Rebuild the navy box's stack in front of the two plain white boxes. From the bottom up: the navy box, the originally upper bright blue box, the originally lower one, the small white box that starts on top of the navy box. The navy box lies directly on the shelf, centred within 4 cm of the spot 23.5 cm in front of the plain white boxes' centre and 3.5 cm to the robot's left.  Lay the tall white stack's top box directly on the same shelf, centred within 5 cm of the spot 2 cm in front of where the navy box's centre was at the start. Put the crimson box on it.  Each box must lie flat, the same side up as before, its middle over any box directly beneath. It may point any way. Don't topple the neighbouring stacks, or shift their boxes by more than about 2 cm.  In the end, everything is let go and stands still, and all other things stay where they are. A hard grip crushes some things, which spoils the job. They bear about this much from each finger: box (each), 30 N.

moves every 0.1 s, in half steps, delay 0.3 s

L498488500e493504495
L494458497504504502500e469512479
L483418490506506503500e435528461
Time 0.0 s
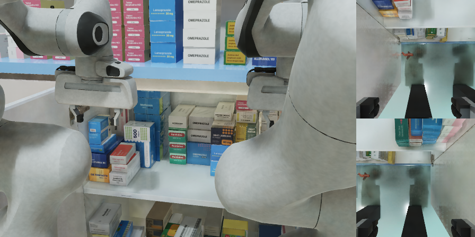C517 R567569435500600499598500478078e541485323 L454572458497600498598502478078e431486346

L465386478509506505500e400546451
L442378472508504503500e374560458
L418388471508502501500e354574477
L396410474504500498500e343586502
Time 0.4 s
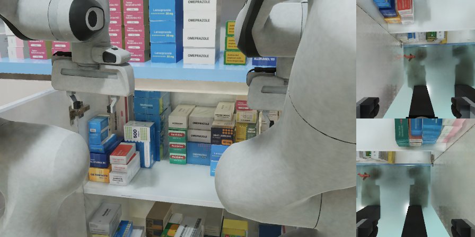C517 R567569435500600499598500478078e541485323 L452560457496600502597505475078e422490342

L385442481498496496500e344594528
L386476493493494495500e359594549
L400504506489494495500e384588560
L425516511489496495500e418570554
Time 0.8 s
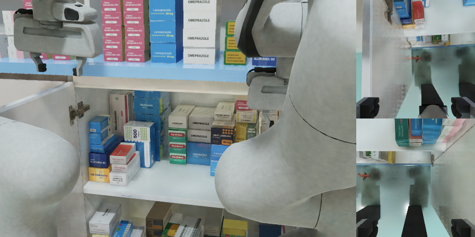C517 R567569435500600499598500478078e541485323 L433539452496600507597505475078e395505337

L457514509492498499500e454542536
L486504504e485514514
hold
hold
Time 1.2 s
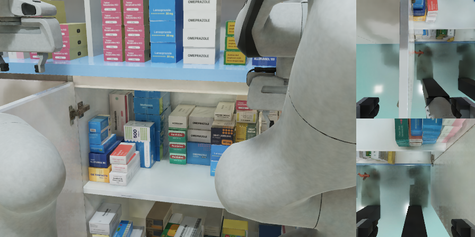C517 R567569435500600499598500478078e541485323 L414539452501600500598499478078e373521347

hold
hold
hold
R498502504e502498504
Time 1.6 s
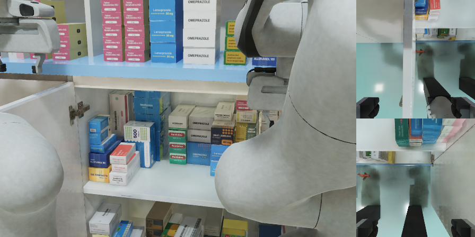C517 R567569435500600499598500478078e541485323 L413539453500600500598500478078e372523348

R494506517502500502500e512494513
R486516534507500505500e523488527
R480526551509502509500e535482544
R475534561511504511500e541478560
R470540572511506511500e543478574
R467550578511506509500e538480588
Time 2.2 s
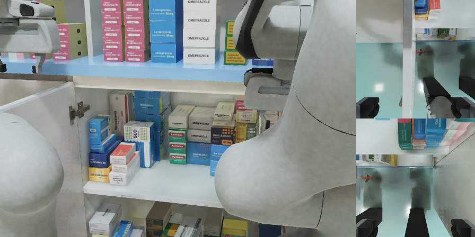C517 R565571440498600503598503478078e544483327 L413540453500600500598500478078e372523348

R465560583513508507500e532484603
R465566583515512506500e521490610
R469572580514514502500e507496616
R475576577514516498500e492504622
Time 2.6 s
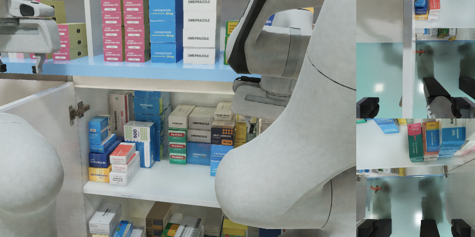C517 R559580454491599511596511474078e551480342 L413540453500600500598500478078e372522348

R479576575517516492500e474512622
R482574569519514488500e455520616
R489566562522514483500e442528605
R495554559526512481500e427536595
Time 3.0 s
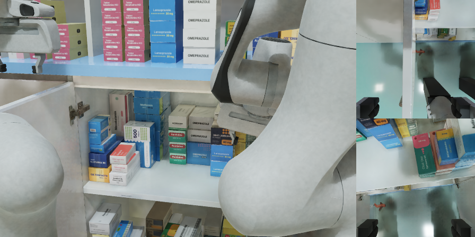C517 R553595471493597523593515465078e551479365 L413539453500600500598500478078e372522348

R495538563531510474500e405542584
R491532561537506470500e388552579
R492514553535502472500e396554558
R493488543533498476500e415546532
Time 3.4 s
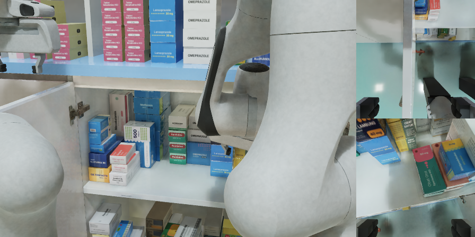C517 R550607483506592538591511459078e541485384 L413539453500600500598500478078e372522348

R485476542532494478500e419544517
R480474535532494480500e421546511
R475474529530492482500e430544506
R476472521525492487500e446534500
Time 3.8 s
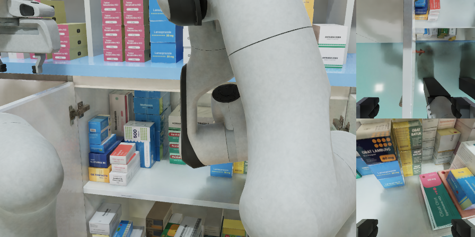C517 R548608494522576560592504461078e520495395 L413539453500600500598500478078e372522348

R484476514517494492500e461524496
R491486507509496495500e477514497
R496494504e490506499
hold
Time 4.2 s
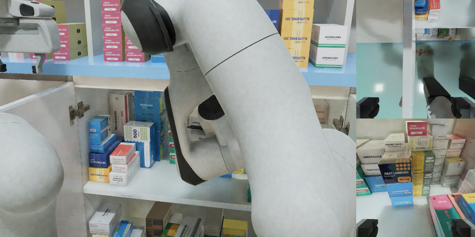C517 R543602499526560576594501467078e508502397 L413539453500600500598500478078e372522348

hold
hold
hold
hold
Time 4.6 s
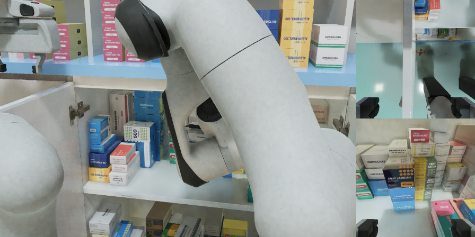C517 R542601500526557578595500468078e505504396 L413539453500600500598500478078e372522348

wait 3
R498496530506500497500
R497490559513500494500
R498494555511500495500
R500496548512500497500
R498488555514498496500
R497486575515498494500
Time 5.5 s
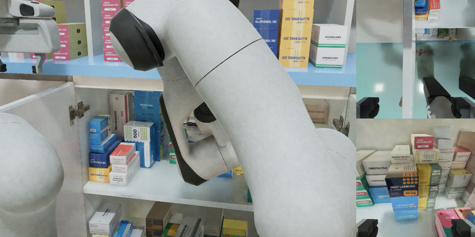C517 R541599507527553580595499468078e502509399 L413539453500600500598500478078e372522348

R497500547510500497500
R501496544510500497500
R505490556512500497500
R501492576516498496500
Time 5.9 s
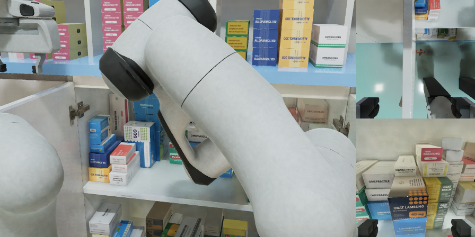C517 R541598519528544585595499469078e495520403 L413539453500600500598500478078e372522348

R504502548510500497500
R505500546508500497500
R506496550510500497500
R507498564510498497500
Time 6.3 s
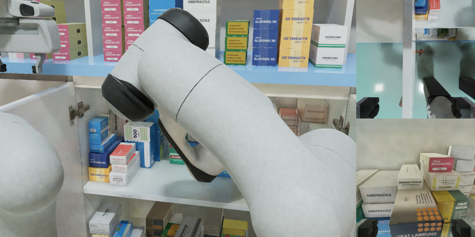C517 R540596529528537588595499470078e494529408 L413539453500600500598500478078e372522348

R512504551508498499500
R508500537506500499500
R503498530506500499500e501534512
R505502524e499536508
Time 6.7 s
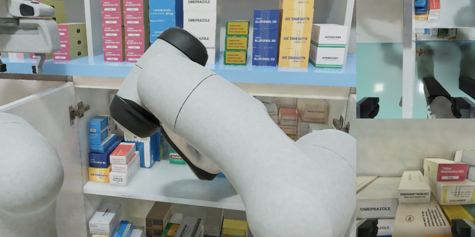C517 R542596541528530591596499470078e495538413 L413539453500600500598500478078e372522348

R506504519504500500500
R508500515
R504500516504500500500
R506500515
